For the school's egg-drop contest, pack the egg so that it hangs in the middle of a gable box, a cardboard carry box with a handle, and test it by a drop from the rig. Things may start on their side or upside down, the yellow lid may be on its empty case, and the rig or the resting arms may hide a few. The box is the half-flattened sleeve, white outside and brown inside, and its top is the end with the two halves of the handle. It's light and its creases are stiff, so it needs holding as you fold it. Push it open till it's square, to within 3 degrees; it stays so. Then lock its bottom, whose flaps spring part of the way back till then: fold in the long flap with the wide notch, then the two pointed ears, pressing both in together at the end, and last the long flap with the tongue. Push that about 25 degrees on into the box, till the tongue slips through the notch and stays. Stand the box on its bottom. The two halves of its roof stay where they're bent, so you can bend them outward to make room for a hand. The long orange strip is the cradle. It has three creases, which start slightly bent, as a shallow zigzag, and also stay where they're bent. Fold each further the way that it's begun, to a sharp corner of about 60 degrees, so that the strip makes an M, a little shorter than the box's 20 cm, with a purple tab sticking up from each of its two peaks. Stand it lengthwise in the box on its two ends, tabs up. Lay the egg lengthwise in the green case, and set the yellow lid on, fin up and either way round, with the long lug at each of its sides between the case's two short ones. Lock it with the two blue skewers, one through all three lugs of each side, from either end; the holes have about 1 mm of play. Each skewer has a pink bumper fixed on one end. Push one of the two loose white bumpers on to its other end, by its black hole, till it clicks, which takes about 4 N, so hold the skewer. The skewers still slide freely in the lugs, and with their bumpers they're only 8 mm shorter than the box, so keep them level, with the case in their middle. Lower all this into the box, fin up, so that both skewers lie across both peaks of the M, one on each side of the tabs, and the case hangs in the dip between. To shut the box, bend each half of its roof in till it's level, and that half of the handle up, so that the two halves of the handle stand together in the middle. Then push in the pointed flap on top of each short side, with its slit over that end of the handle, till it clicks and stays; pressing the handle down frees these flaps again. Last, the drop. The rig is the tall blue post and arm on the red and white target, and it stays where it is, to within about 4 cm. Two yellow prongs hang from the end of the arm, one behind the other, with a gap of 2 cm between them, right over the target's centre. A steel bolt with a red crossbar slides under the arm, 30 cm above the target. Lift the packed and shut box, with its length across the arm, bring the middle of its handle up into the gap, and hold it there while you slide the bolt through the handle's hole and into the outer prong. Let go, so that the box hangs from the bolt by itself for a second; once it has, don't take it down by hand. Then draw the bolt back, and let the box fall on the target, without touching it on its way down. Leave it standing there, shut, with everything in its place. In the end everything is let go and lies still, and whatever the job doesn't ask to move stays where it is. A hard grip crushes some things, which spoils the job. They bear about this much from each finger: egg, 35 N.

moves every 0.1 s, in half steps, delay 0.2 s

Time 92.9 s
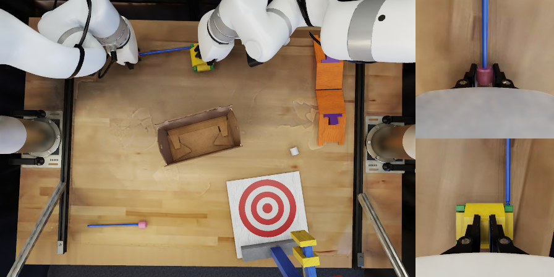C588 R498699317465594496487499599010e603592275 L448710319504600501513500401021e386576267

hold
L510500501
L520500503
L532500504
L538500506
